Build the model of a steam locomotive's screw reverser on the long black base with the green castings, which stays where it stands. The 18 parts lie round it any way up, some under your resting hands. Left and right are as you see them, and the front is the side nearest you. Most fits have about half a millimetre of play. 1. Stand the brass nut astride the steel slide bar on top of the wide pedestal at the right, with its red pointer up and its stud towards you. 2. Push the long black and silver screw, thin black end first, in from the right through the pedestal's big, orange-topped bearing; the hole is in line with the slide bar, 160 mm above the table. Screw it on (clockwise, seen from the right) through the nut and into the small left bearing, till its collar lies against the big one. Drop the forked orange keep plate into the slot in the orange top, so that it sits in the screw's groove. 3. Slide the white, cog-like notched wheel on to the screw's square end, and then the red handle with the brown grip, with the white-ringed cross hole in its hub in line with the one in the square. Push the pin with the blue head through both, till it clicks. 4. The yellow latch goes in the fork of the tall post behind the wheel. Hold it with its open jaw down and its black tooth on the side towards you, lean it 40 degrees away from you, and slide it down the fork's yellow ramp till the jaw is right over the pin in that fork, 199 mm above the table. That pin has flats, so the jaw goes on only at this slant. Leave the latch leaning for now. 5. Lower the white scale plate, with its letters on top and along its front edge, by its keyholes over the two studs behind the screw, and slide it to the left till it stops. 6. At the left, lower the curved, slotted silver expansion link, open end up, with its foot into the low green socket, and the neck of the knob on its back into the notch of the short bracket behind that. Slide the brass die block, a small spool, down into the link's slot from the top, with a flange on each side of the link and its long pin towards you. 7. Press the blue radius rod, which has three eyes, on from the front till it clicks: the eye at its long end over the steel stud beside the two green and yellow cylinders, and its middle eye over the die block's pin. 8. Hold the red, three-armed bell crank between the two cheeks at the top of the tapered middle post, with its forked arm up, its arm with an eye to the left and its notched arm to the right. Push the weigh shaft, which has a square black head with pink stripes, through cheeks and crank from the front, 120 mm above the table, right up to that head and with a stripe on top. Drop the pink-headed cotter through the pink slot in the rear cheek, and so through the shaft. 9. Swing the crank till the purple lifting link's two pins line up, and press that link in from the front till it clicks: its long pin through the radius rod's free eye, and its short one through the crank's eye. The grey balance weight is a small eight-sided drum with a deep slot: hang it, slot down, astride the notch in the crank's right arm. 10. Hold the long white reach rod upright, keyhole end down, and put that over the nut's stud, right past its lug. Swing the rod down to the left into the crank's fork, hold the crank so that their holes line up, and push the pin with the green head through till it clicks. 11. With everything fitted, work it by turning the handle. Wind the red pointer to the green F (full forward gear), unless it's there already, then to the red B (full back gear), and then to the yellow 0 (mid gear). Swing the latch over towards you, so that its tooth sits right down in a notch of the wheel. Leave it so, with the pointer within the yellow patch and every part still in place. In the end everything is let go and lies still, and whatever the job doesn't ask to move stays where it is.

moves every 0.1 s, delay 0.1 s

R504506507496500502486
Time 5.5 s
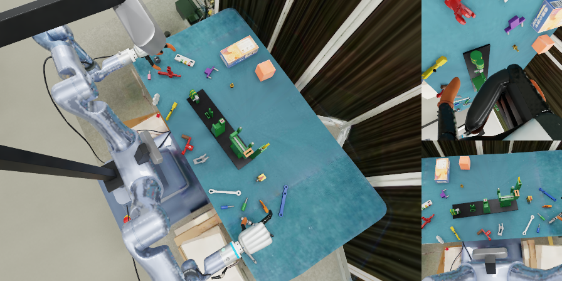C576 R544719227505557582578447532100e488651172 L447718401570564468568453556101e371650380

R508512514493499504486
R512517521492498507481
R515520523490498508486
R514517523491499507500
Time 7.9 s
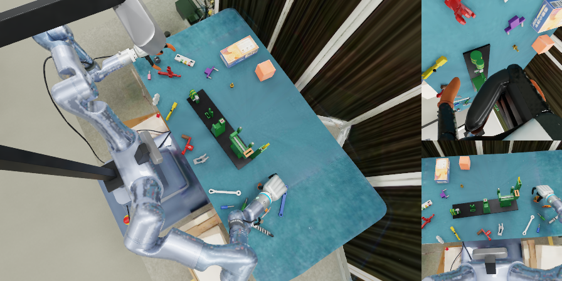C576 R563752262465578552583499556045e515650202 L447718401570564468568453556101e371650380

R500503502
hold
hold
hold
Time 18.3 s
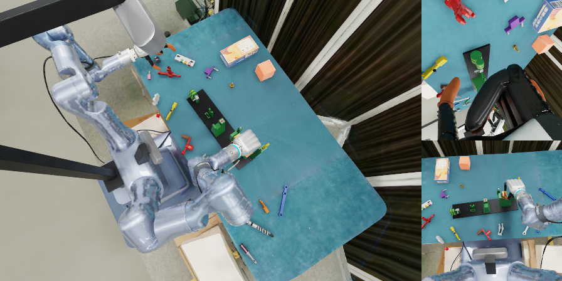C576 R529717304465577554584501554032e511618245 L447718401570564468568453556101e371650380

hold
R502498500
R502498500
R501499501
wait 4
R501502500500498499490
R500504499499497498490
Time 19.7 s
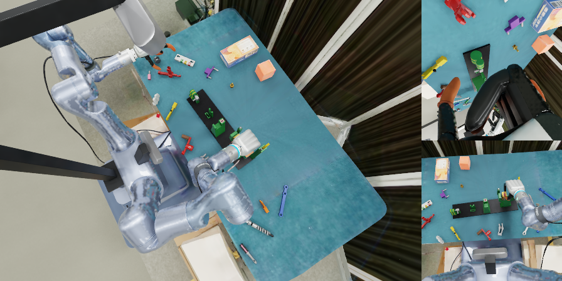C576 R529719304465578552583500556032e511620246 L447718401570564468568453556101e371650380

R500503499
R501503500
R501503499
R501502500
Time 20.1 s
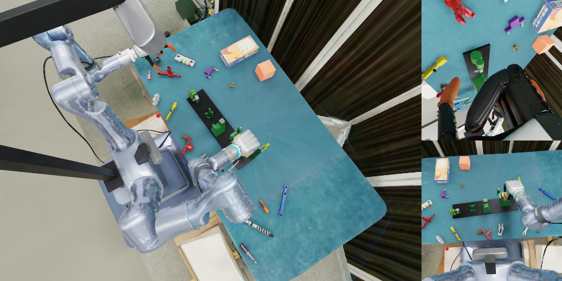C576 R529720304465578552583500556032e512621246 L447718401570564468568453556101e371650380

R501503500
R500505500
R500500500
R500500500
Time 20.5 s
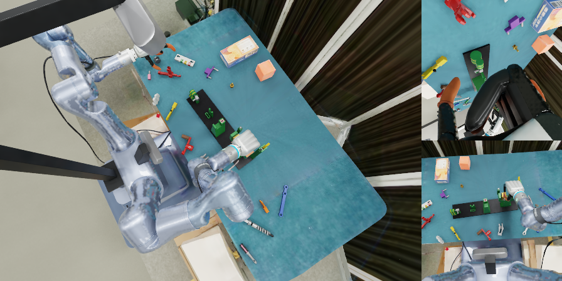C576 R529721304465578552582499557032e512622246 L447718401570564468568453556101e371650380

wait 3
R500501499
R500502498
R500503498
R500500500
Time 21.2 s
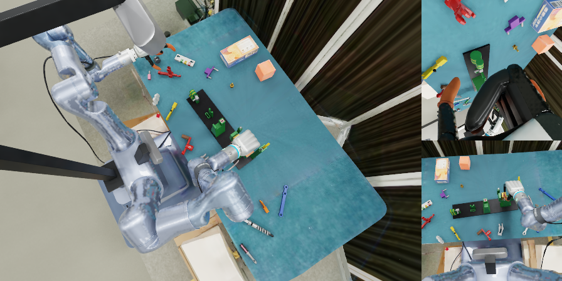C576 R529721304465578552583499557032e512622246 L447718401570564468568453556101e371650380

hold
hold
hold
hold
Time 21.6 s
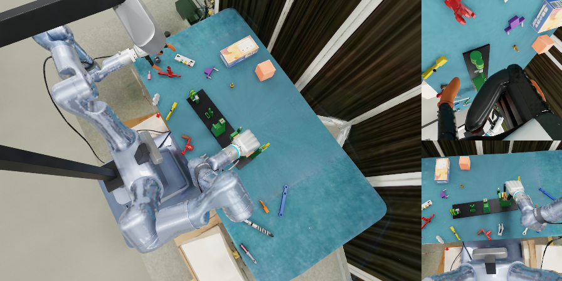C576 R529721304465578552583499556032e512622246 L447718401570564468568453556101e371650380

R500499499
R500497498
R500498498
hold
hold
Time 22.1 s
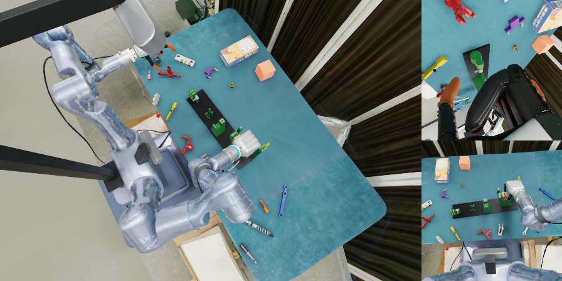C576 R529721304465578552583500556032e512621246 L447718401570564468568453556101e371650380

hold
hold
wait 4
R500500500501503500490
R501501500500506500490
